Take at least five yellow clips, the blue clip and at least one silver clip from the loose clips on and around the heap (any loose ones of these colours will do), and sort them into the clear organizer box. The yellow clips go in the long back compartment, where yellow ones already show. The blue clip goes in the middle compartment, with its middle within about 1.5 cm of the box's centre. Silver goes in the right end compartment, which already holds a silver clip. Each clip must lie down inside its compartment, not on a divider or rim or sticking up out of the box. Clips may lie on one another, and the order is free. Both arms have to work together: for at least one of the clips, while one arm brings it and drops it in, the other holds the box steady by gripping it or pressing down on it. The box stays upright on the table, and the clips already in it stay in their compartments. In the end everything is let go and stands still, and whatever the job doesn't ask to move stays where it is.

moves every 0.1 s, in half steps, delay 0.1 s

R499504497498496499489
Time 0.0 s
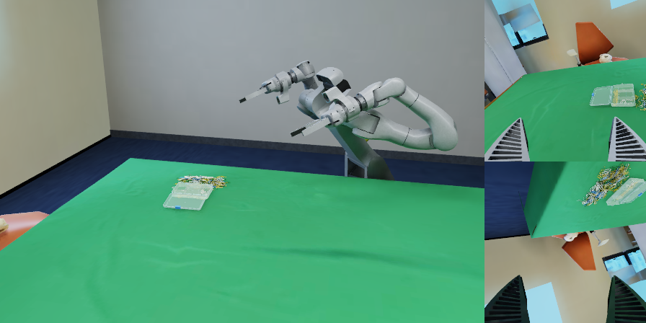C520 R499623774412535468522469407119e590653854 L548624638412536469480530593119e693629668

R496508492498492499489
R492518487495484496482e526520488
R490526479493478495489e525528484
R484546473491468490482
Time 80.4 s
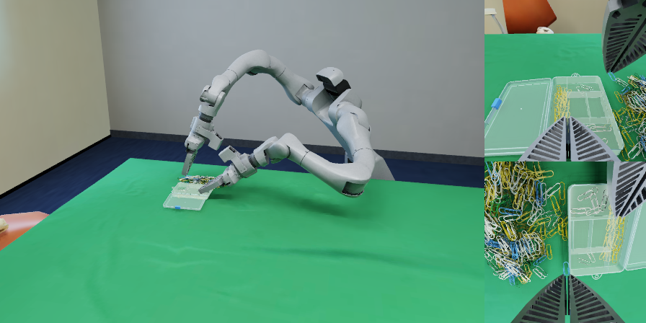C520 R441680681463593496484489402003e508581759 L458689660418555515518500598002e598647606

R527528427484466503497
R516534461489478500497
R510538489494486498497e482518519
R501526503498494499497e484518515
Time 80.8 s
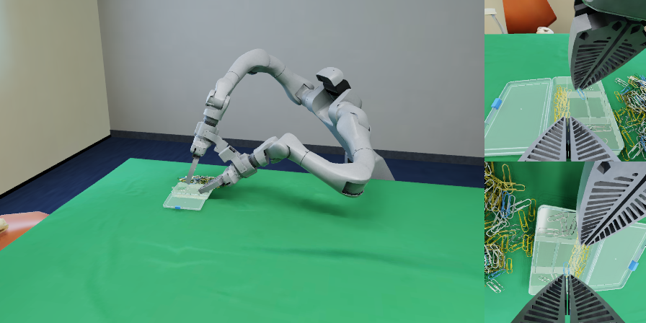C520 R444684668463591479505479402003e508581760 L458689660418555515518500598002e598647606

R506516502
R501508503500500500514
R499506502500500500512
R500504500500500500510
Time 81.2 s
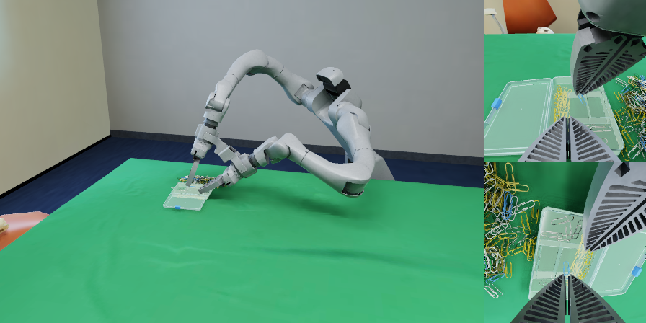C520 R445686668464591478507479403008e506582762 L458689660418555515518500598002e598647606

R500504500
R500504500
hold
hold
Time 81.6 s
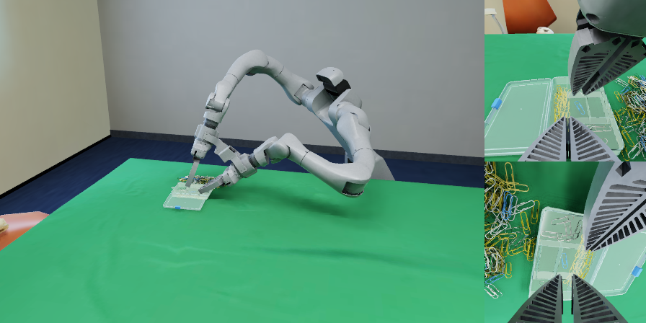C520 R445686668464591478507479403013e506582762 L458689660418555515518500598002e598647606

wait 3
R499490502 L500500500500500500514
R499478502 L500500500501500498513
R504448506 L500500500501500498511
R505420508
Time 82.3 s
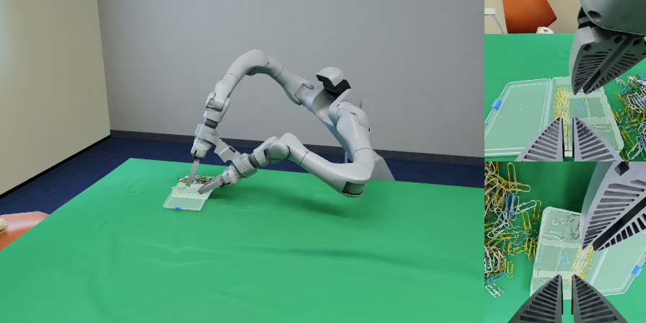C520 R445684669464591478507479402013e507581763 L458689660418556515518500598013e598647606

R515420529498502499535 L500490500
R524430545498502499535e512460560 L500480500
R523452542500500500519e508472554 L508452495
R510468531 L516430491
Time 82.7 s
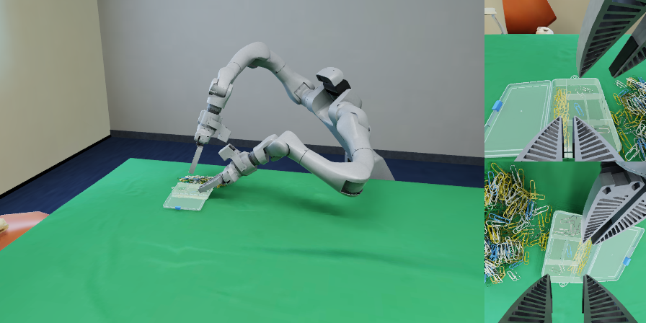C520 R449672674465591478507479402046e509575770 L458686661419556515518499598013e598645606

R505484517 L539442480
R500490506 L559464472
R497494503 L555496477498500499535e561484497
R497496503 L539514487499500497535e542502501
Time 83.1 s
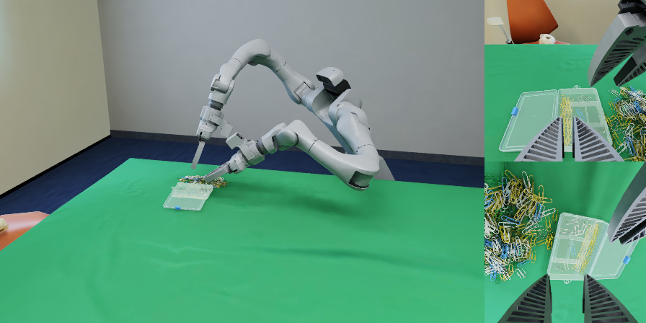C520 R450670677465591478507479403046e509573773 L465674656417554514517500598021e605639604

R497496503 L523522500499502496519
R497496503 L510514502
R499496504 L504506501
R499498502
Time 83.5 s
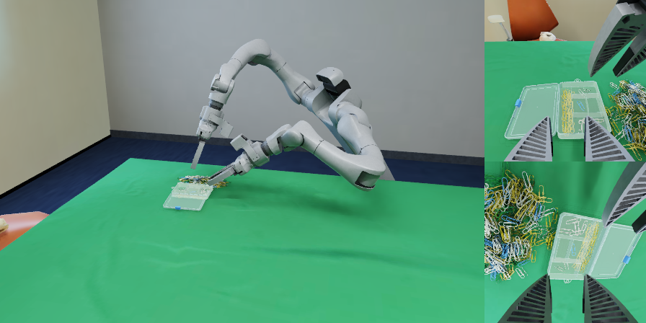C520 R450669677465591478507479403046e510573774 L469676656418555515518500598046e609639604

hold
hold
hold
hold
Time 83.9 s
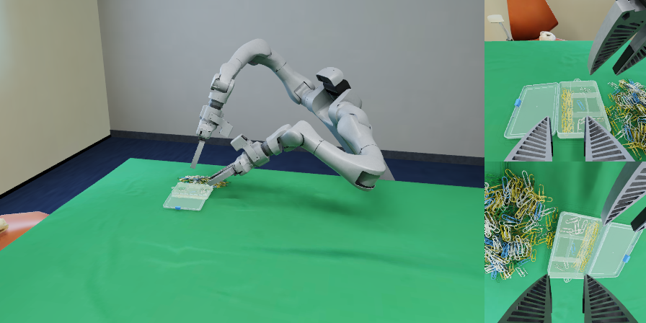C520 R450669677464591478507479403046e510573774 L469676656418556515518501598046e609639604

hold
hold
hold
hold
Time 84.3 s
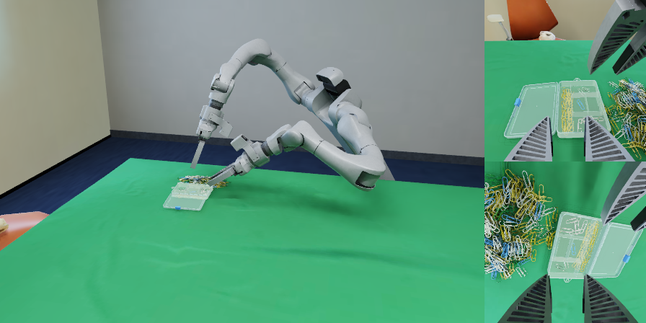C520 R450669677464591478507479403046e510573774 L469676656418556515518501598046e609639604

hold
hold
hold
hold
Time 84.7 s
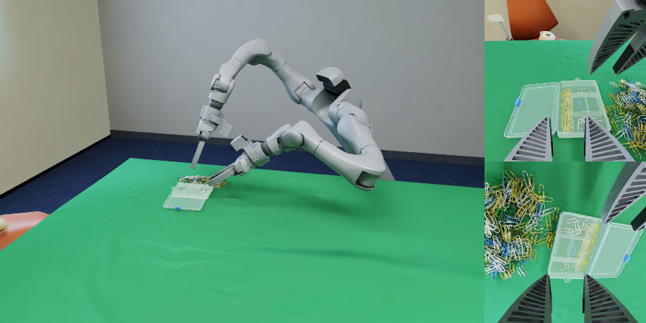C520 R450669677464591478507479403046e510573774 L469676656418556515518501598046e609639604

done
